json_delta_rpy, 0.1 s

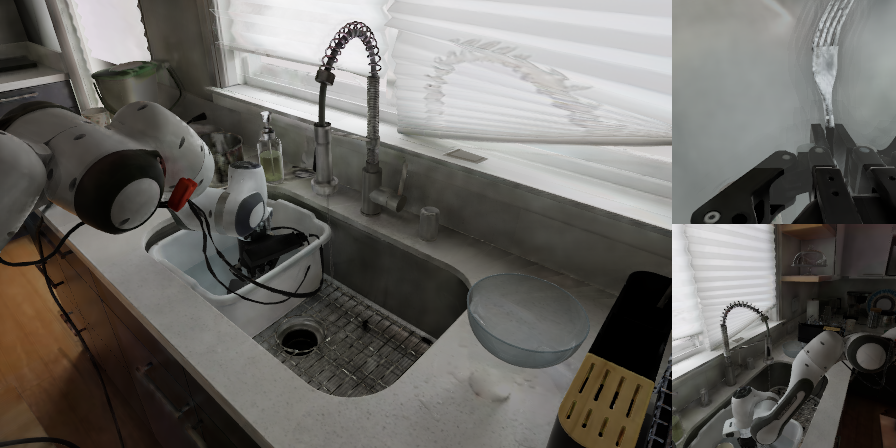R 659 186 -181, -2 2 -100, -98 20 3, 7. Camera 138 -559 549, 63 57 -52, 66 -75 -2

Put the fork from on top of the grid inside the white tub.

{"arm": {"grip": 0.30}}
